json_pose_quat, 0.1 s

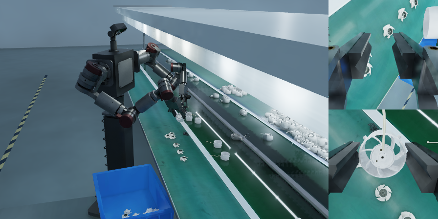R 439 -78 193, 9 63 -77, 99 -15 -1, 50. L 425 36 172, 17 -63 -76, -13 -78 61, 25. Camera 934 -1742 871, -32 88 -34, 94 34 0
{"right": {"position": [0.439, -0.078, 0.193], "rotation": [0.223, -0.715, -0.613, -0.253], "gripper": 0.050}, "left": {"position": [0.425, 0.036, 0.172], "rotation": [0.331, 0.938, -0.033, 0.102], "gripper": 0.025}}

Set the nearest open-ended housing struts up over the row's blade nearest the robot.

{"right": {"position": [0.436, -0.073, 0.152], "rotation": [0.196, -0.772, -0.576, -0.183], "gripper": 0.044}, "left": {"rotation": [0.330, 0.938, -0.033, 0.102], "gripper": 0.026}}
